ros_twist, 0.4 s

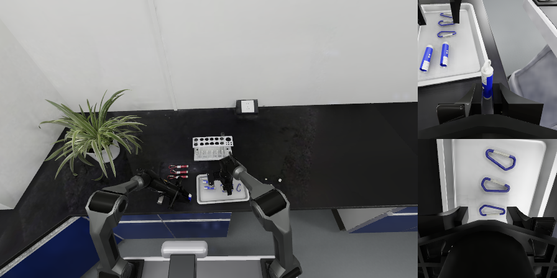R 371 -114 41, 7 3 -100, -99 -14 -7, 55. L 295 71 44, -17 -75 -65, -98 16 6, 12. Camera -56 -58 921, 63 2 -77, 0 -100 -3

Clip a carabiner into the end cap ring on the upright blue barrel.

right_twist: {linear: {x: -0.007, y: 0.022, z: -0.045}, angular: {x: -0.04, y: 0.10, z: 0.00}}
right_gripper: {position: 0.057}
left_twist: {linear: {x: 0.000, y: 0.000, z: 0.000}, angular: {x: 0.00, y: 0.00, z: 0.00}}
left_gripper: {position: 0.000}
